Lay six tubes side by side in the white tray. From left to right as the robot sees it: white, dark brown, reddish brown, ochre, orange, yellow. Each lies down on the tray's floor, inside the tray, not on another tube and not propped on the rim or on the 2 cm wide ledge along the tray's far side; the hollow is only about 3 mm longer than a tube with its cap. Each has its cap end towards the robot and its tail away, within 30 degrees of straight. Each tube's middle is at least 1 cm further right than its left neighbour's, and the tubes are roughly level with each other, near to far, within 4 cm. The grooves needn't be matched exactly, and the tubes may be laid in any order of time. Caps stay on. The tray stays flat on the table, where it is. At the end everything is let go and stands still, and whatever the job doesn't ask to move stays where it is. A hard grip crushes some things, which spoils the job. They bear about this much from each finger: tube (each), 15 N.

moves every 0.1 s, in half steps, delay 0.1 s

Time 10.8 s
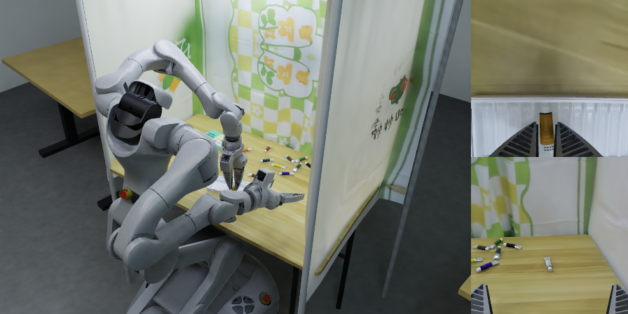C535 R549771592560538571576500435119e428728481 L500809638501600504405499532018e439670665

L502496502
hold
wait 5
L500492500
L500484500
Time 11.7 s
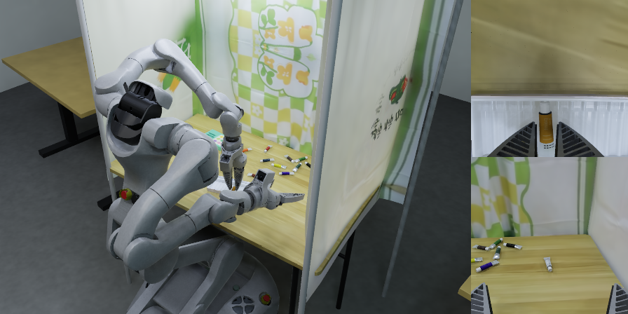C535 R549771592560538571576500435119e428728481 L500808639501600504405500532019e439668665

L502472500
L502464502500496500500
L511464512498480500500
L519466522498464500500
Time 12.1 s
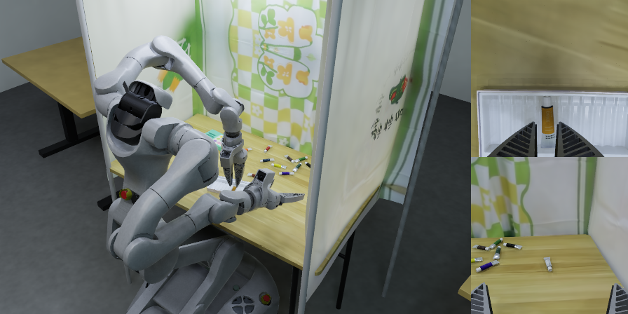C535 R549771592560538571576500435119e428728481 L501803639501600503404500529019e438666665

L531480538498444498507
L536492543498432498507
L540502551498420498500e520526496
L544506552498414498500
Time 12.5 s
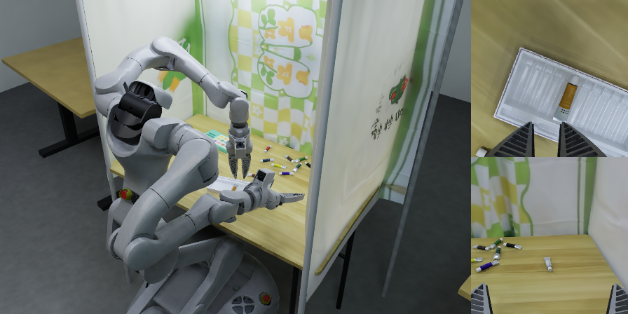C535 R549771592560538571576500435119e428728481 L507798646501600501401501487025e438667665

L545510554498414498500
L542516550496416501500
L534520544497424503500
L531522536497432503500
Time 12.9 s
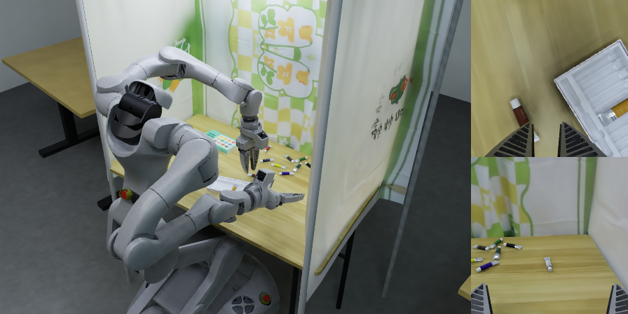C535 R549771592560538571576500435119e428728481 L517799658502600500426501432026e444675663

L519520522497450503500
L511518514498466502500
L505510505498484500500
L500506498
